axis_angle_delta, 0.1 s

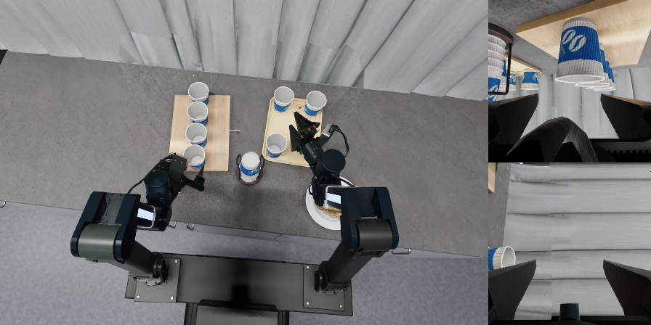R 456 -132 256, 87 49 0, 0 0 100, 83. L 338 190 140, 82 -31 -48, 35 94 0, 82. Camera 56 6 1002, 33 1 -94, 6 -100 1

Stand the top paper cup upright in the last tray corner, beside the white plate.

right position: 0.0 0.0 0.0; gripper: 8.4
left position: -1.5 -5.5 2.2; rotation: 0.03 0.09 -1.00 18.1; gripper: 8.4
